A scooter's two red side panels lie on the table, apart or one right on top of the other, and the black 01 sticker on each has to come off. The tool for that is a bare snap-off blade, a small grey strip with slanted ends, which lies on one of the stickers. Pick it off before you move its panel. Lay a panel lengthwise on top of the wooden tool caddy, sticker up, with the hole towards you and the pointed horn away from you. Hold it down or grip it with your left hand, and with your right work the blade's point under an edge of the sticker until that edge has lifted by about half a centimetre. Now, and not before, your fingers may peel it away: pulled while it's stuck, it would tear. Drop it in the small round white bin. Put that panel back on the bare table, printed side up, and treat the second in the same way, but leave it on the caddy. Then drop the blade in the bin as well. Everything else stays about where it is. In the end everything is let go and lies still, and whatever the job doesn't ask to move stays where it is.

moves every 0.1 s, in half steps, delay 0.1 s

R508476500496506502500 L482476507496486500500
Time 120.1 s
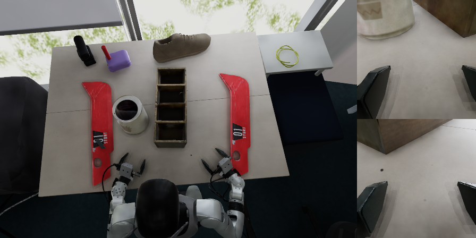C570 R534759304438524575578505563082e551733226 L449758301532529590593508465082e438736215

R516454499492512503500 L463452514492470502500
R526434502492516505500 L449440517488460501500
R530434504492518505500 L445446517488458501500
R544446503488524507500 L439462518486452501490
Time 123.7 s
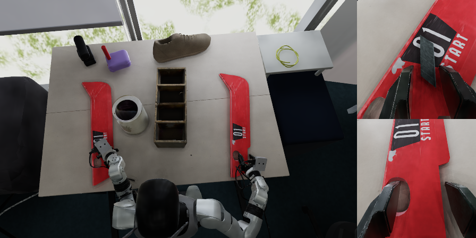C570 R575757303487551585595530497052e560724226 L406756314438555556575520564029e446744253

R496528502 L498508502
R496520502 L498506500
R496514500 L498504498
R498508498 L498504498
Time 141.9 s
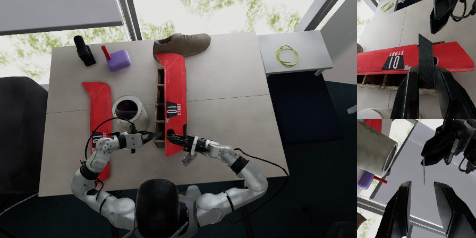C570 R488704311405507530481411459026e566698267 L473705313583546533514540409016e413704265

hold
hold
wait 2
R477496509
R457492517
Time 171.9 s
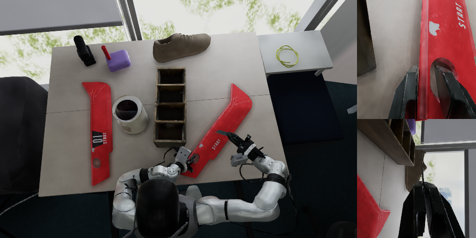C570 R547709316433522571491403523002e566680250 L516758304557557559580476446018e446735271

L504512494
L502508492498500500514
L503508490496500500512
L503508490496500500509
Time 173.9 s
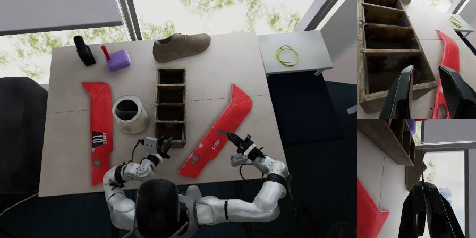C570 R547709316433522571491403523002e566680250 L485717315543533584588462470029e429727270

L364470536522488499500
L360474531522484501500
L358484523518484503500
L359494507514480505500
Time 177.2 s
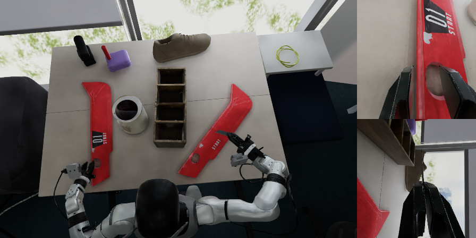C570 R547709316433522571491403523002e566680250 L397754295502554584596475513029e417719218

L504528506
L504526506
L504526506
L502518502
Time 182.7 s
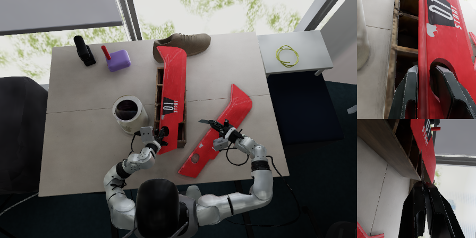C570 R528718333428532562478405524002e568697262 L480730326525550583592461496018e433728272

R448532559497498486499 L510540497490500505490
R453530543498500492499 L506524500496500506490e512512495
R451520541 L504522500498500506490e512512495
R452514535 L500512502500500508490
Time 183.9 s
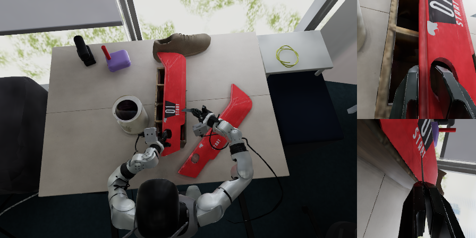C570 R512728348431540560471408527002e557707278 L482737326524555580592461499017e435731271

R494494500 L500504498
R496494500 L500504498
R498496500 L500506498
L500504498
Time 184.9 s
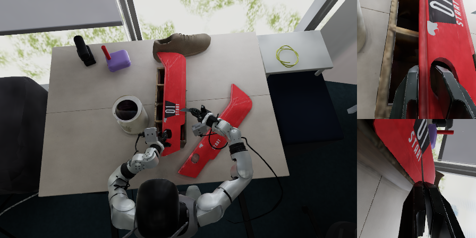C570 R511727348430539560470408525002e557707279 L482737326524555580592462499017e436731271

R482524507
R488524505
R486512501
R484508499
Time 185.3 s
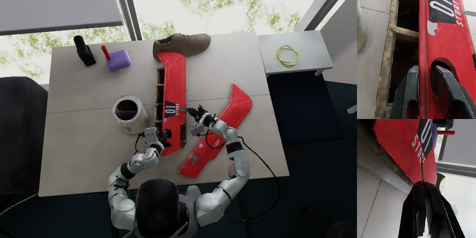C570 R508730349430539560471408525002e555709280 L482737326524555580592462499017e436731271

R482504499
R482506497
R486504497
R486504497
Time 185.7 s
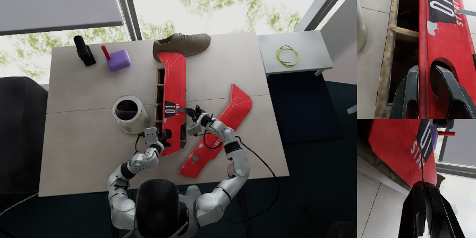C570 R506730350430539560471408525002e555709280 L482737326523555580592462499017e436731271

R482502497
R484502497
R480500497
R476498497
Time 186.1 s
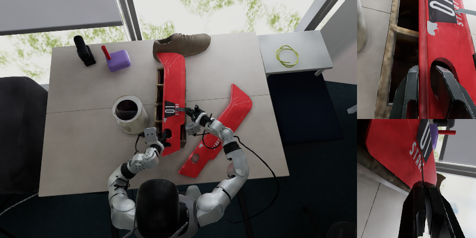C570 R505730350431539561471408526002e554710280 L482737326523556580592462500017e436731271

R478498495
R482498493
R486498493
R490500495
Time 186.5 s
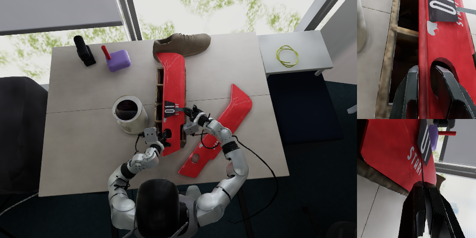C570 R503730350431540561470408526002e554710281 L482737326523556580592462500017e436731271

R492500498
R492500498
R496500498
hold
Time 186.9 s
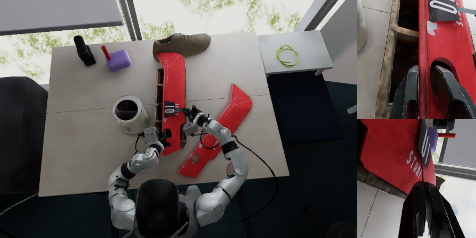C570 R502730349431539560470408526002e554710281 L482737326523556580592462500017e436731271

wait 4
R510498501
R520498501
R530496502
R534496504
R569476488 L500504498500502502514
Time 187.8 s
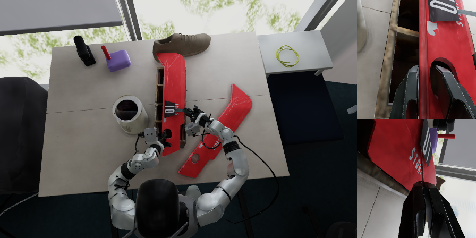C570 R504730349430540559470408526002e555709280 L482737326523556580592462500017e436731271

R604460474 L500504498500502500513
R607448453 L500498498500502500510
R592448440 L502488496
R553464457 L496466494502502498500
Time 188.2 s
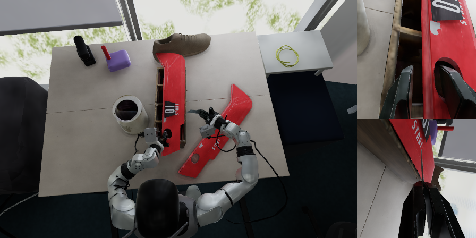C570 R521723344431540560469408526002e561704274 L481737326521556580593464500029e435731271

R511480479 L492444496
R500494498 L506442526507502508512
R506500500 L521454555507502520512
R508500502 L531474584506498534520
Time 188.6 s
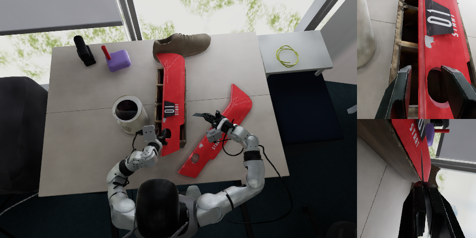C570 R524720339429539559470408525002e564701270 L480730328519555581595469499036e437726276

R508500502 L534486596504496540514
R508500502 L530492592504494538516e573444547
R506502502 L521494583504494534510e568448532
R506502502 L505496552503494520506
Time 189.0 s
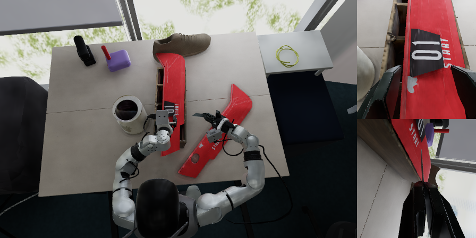C570 R524720339429539559470408525002e564701270 L487728343505557582600492500059e447716286

R504500500 L500492526503498508500
L503490508
L510484505504502496500
L510484503504502496500
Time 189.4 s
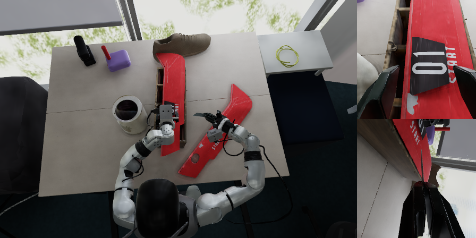C570 R525720340430539560470408526002e564701269 L486729347498558582600500502062e451714287

L510482503506502494500
L508484502506502496500
L506486502
L502494502
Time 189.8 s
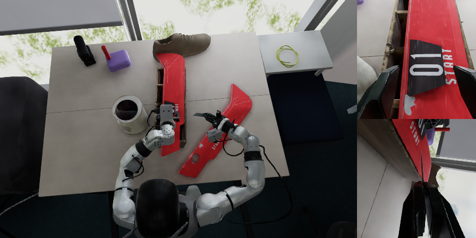C570 R525720340430539560471408526002e564701269 L487728348500556583600499501062e452713288

hold
hold
hold
hold
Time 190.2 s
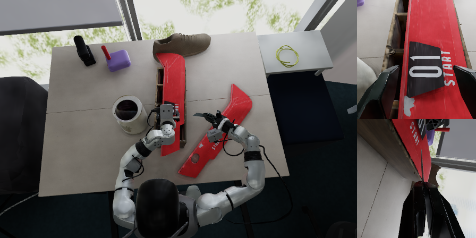C570 R525720339430539560470408526002e564701269 L487727348500555583600498501062e452713288

L502512508500502500500
L501526514498504500500
L499532514
L497532510
L496528506
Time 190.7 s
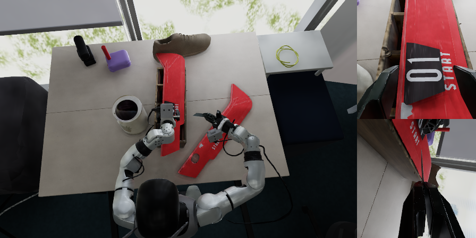C570 R525720339430539560470408526002e564701269 L488730350502555583600497499062e452713288

L496528504
L498520502
L498514500
L498510498
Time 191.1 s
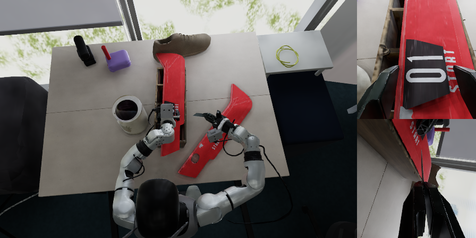C570 R525720339430539560470408526002e564701269 L488733351502555583600497499062e452714287

L498510498
L498510498498500500476
L498508498500500500476
L498506498500500500486
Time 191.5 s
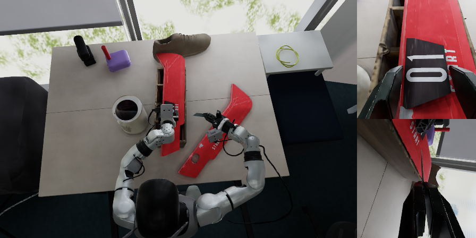C570 R525720339430539560470408526002e564701269 L488733351502556583600497500050e452715287

L500504498500500500491
L500504498498500500491
L500504498498500500491
L500502498498500496490
L500500498499500490490
L500496500499500484490
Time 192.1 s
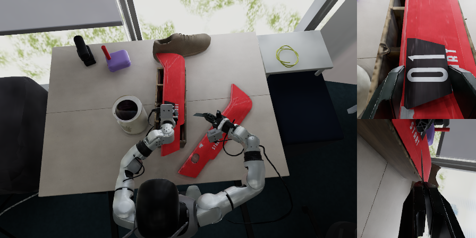C570 R525720339430539560470408526002e564701269 L488733351502555584600496500048e451715287

L498492500499500482490
L498482500499500476490
L498470500500500472490
L500444502499500476490
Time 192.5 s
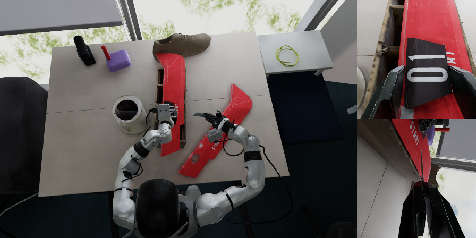C570 R525720339430539560470408526002e564701269 L487732350508555583599486500048e450716286

L502422502501500484490
L502440500500500494490
L500468500
L498488500
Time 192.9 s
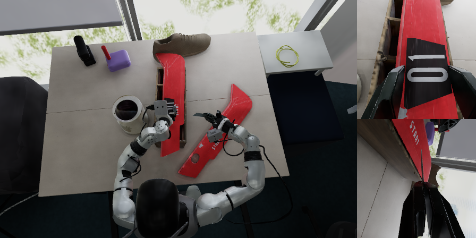C570 R525720339430539560470408526002e564701269 L488723350513554583597478499048e449713288

L498488502
L498488502
L500488504
L500492502
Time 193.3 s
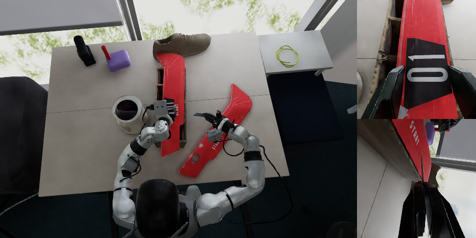C570 R525720339430539560470408526002e564701269 L487723350513555583597478500048e449713288

L500496502
hold
hold
L464476496497516516490
L430454494492530534490
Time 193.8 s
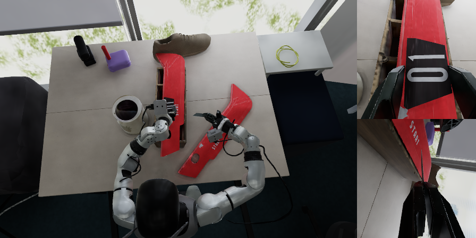C570 R525720339430539560470408526002e564701269 L487722351513555583598479499048e448711288

L405450488485540543490
L415468479479548543490
L417494479476540535490e462442492
L423508481476534529490e471450488
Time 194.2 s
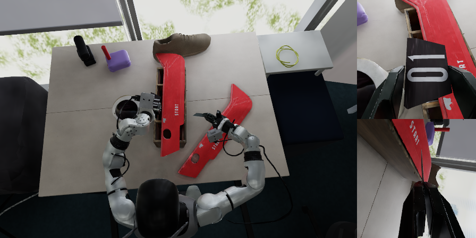C570 R525720339430539560470408526002e564701269 L470711350517562577598501478048e438698288

L431514488479524523490
L424508493485516521490
L436514492485516519490
L434514494485514519490
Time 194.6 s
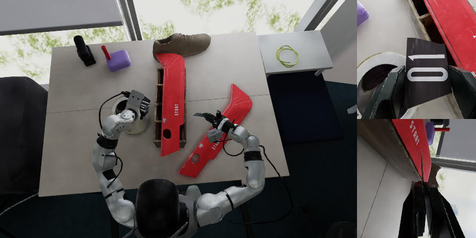C570 R525720339430539560470408526002e564701269 L459711347521572567592508462048e433689285

L432514494485514519490
L430512498487514519490
L426518495485516521490
L426522495483518523490
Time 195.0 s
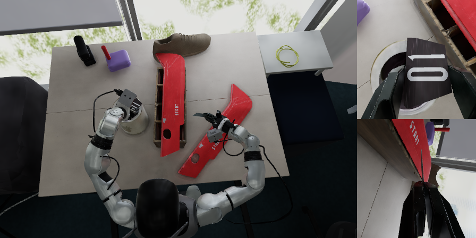C570 R525720339430539560470408526002e564701269 L450711346521578558586513451048e431683282

L434542496480518525490
L450554499480518525490
L470540500489510517490
L478524501493502510490
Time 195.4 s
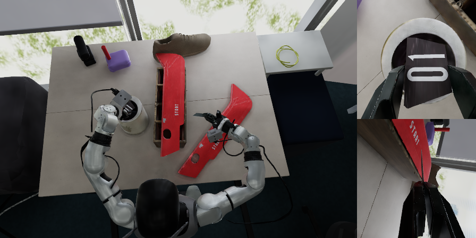C570 R525720339430539560470408526002e564701269 L442717345519586548578517439048e431681282

L484510499
L486506499
L488506501
L488506501
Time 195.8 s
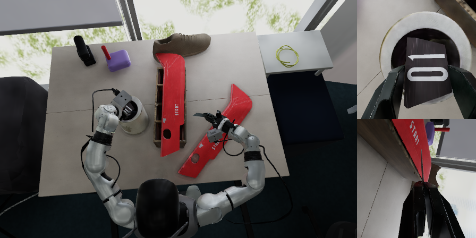C570 R525720339430539560470408526002e564701269 L441718345518587546577517438048e432682282

L490504501
L496504500
hold
hold
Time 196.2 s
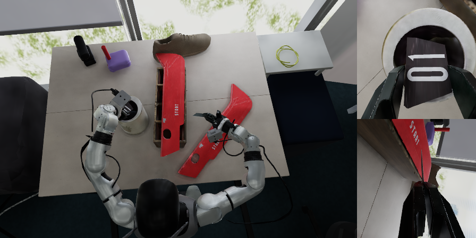C570 R525720339430539560470408526002e564701269 L440719345517587546577517439048e432682283

hold
hold
L500500500502500500516
L500500500502500500516
L502498500500500500511
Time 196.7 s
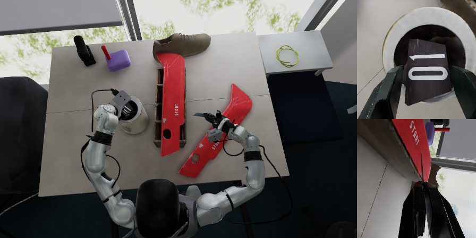C570 R525720339430539560471408526002e564701269 L440719345516587546577518439056e432682283

hold
hold
hold
hold
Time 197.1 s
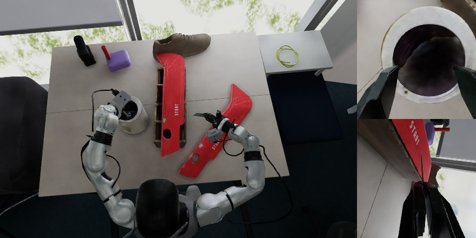C570 R525720339430539560471408526002e564701269 L440720345516587546577517439062e431682282

R456490503496502504499 L481466487504498498500
R409478506490504507499 L460436471508496497500
R377470506487504513499 L431450454518488493500
R372474504483506513499 L417488443525484490500
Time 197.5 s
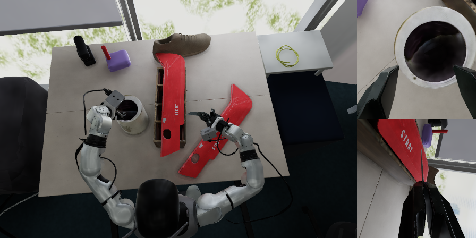C570 R516717340430539559473408528002e563701271 L434712342516585551580519443062e427680277

R377480506481510513499 L414510437533480484500
R379484507479514513499 L425508441539484484500
R387494509475520512499 L427502447541484485500
R393500509471524512499 L435498454541486485500
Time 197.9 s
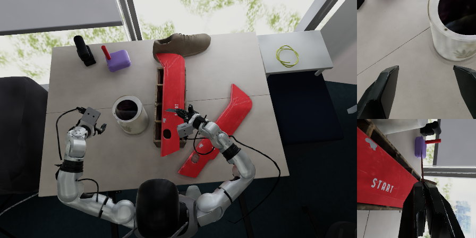C570 R493712342429538559483409539002e556703280 L414715330510574566589523461062e412684258

R393508511467530514499 L440494460541488485500
R393512513465534514499e384512557 L436496460539486484500
R391514519461542516499e361506547 L469496482527494488500
R384508523461544516499 L488494495514498493500
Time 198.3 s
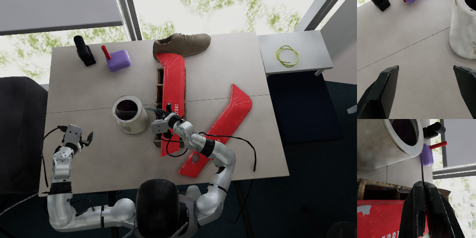C570 R471713342433544560499419559002e538704290 L401716321508558581594523475062e409684242

R396504528467542514499 L504498504504502496500
R406514526471536512499
R430524528484528507499
R435526518494514502499
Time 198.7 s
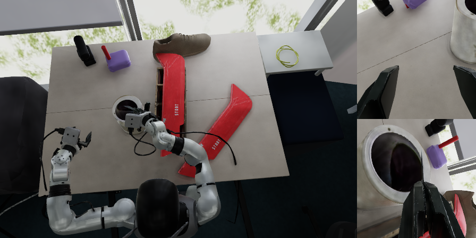C570 R450714344441551563520434572002e513702292 L401715321509554583594522475062e409684240

R467516514502508498499
R484502507506502498499
R500492506508500498499
R494492500508498497499
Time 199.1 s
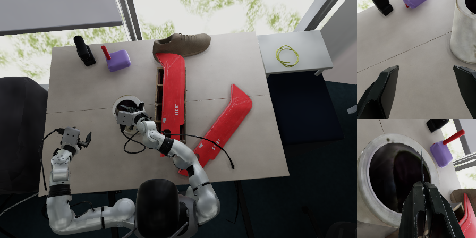C570 R445718346445553564525437574002e504701289 L401715321509554583595522475062e409684240

R494492500506498496499
R494494498506498496499
R494492500506498496499
R496494498506498496499
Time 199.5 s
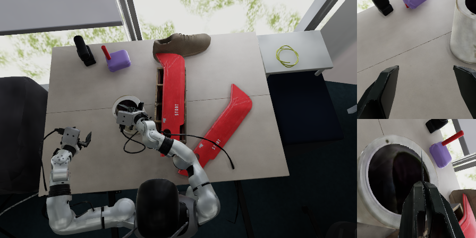C570 R445717346445553565525436573002e504700289 L401715321509554583595522475062e409684240

hold
hold
hold
hold
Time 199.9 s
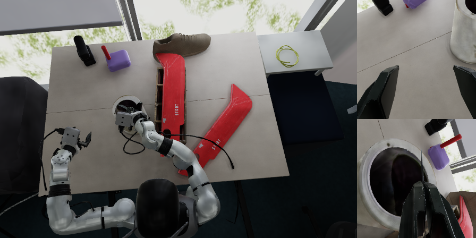C570 R444717346445552565523434572002e503700289 L401715321509554583595522475062e409684240

R502502502500500500525
R502502502500500500525
R500502502500500500517
hold
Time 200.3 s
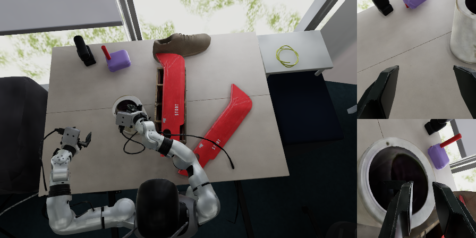C570 R444717346445552566523434571024e504700289 L401715321509554583595522475062e409684240

hold
hold
hold
R523478489
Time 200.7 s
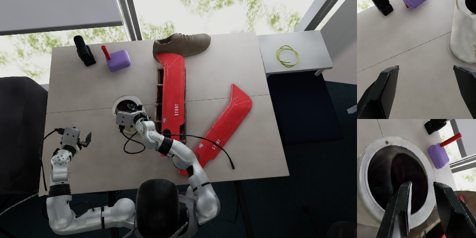C570 R444717346445552566523434572025e504700290 L401715321509554583595522475062e409684240

R547458481
R570454472504498502510
R572468464506496502510
R573480456512490505522
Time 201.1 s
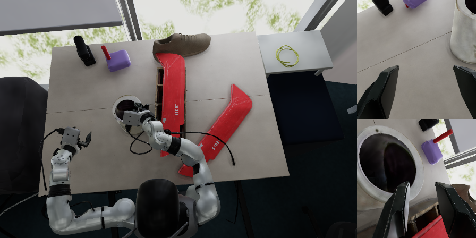C570 R454711345446550567524432570032e513701292 L401715321509554583595522475062e409684240

R586484463518492505517
R578484465518492505520
R558480464518490507512
R533480478512494507506
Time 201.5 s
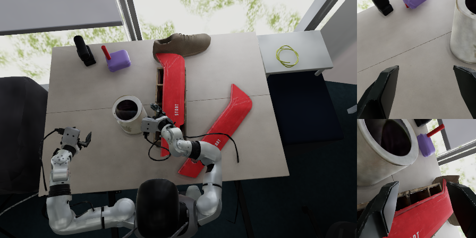C570 R469710340443544570522426564058e529706293 L401715321509554583595522475062e409684240

R509484487506496506500
R496486496
R502490502
R502492504
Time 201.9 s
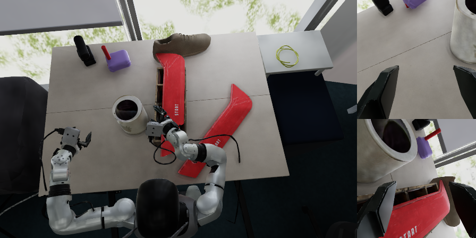C570 R472709337441540570522425562061e534708292 L401715321509554583595522475062e409684240

R502492502
R502494502
R502498502
hold
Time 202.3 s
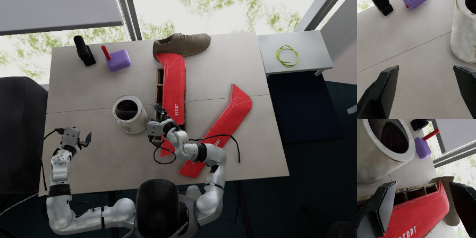C570 R472708337441540570523425562061e534708292 L401715321509554583595522475062e409684240

hold
hold
hold
hold
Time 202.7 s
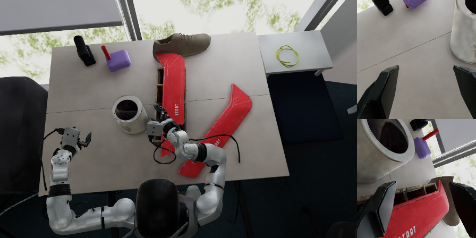C570 R472708338441539570523425562061e534708292 L401715321509554583595522475062e409684240

hold
hold
hold
hold
